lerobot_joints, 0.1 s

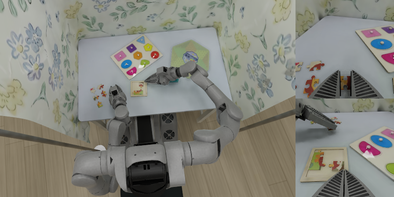R joints -58 -50 -43 -90 23 -13 58, 494 -43 20, 10 78 -61, 99 -12 0, 0. L joints 110 -1 19 -137 -19 53 47, 468 173 33, 76 21 -62, 27 -96 0, 22. Camera -11 -11 1272, 29 -2 -96, -10 -99 -1
{"right_j1.pos": -57.8, "right_j2.pos": -50.2, "right_j3.pos": -43.4, "right_j4.pos": -89.9, "right_j5.pos": 23.0, "right_j6.pos": -12.6, "right_j7.pos": 57.6, "right_grip.pos": 0, "left_j1.pos": 110.5, "left_j2.pos": -1.0, "left_j3.pos": 19.1, "left_j4.pos": -137.1, "left_j5.pos": -19.4, "left_j6.pos": 52.9, "left_j7.pos": 47.5, "left_grip.pos": 18}

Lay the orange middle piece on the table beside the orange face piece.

{"right_j1.pos": -57.9, "right_j2.pos": -50.4, "right_j3.pos": -43.4, "right_j4.pos": -90.1, "right_j5.pos": 22.9, "right_j6.pos": -13.1, "right_j7.pos": 57.4, "right_grip.pos": 0, "left_j1.pos": 111.3, "left_j2.pos": -4.3, "left_j3.pos": 17.2, "left_j4.pos": -135.6, "left_j5.pos": -15.8, "left_j6.pos": 51.4, "left_j7.pos": 45.6, "left_grip.pos": 15}
